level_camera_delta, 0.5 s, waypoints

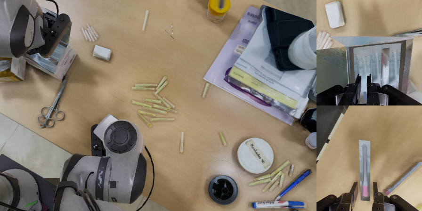R -79 1082 82, -1 100 0, -7 0 100, 30. L -329 1004 393, -1 100 0, -49 -1 -87, 13. Camera 1095, 0 98 20, 100 0 0

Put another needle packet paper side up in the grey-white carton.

R501501498500500499470 L500500500500500500515
